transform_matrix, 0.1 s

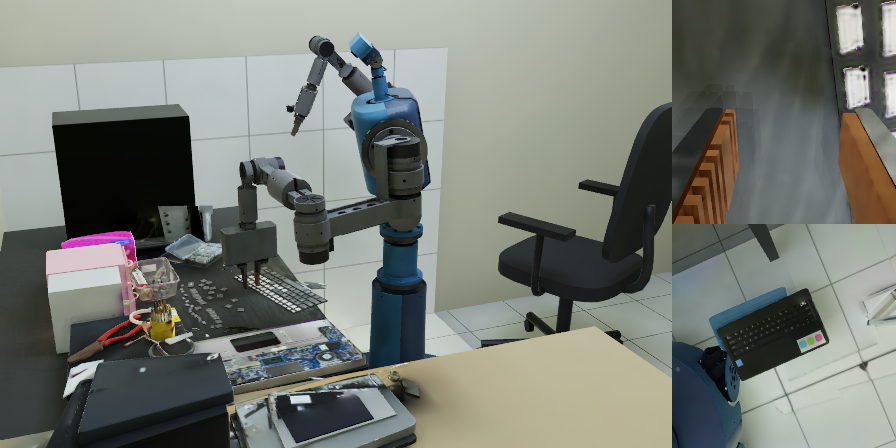R 324 -486 259, 36 7 -93, -6 -99 -9, 68. L 410 256 33, 0 0 -100, -88 -48 0, 25. Base. Camera 210 1979 819, -1 -94 -34, -100 1 0
right matrix: 0.929 -0.059 0.364 0.324 -0.089 -0.994 0.066 -0.486 0.358 -0.094 -0.929 0.259; gripper: 0.068
left matrix: 0.476 -0.880 -0.001 0.410 -0.880 -0.476 0.003 0.256 -0.003 -0.001 -1.000 0.033; gripper: 0.025
base: 0.000 0.000 0.000

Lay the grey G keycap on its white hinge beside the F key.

right matrix: 0.930 -0.060 0.363 0.324 -0.090 -0.994 0.065 -0.487 0.357 -0.093 -0.929 0.259
left matrix: 0.449 -0.893 -0.001 0.424 -0.893 -0.449 -0.003 0.272 0.002 0.002 -1.000 0.046; gripper: 0.024
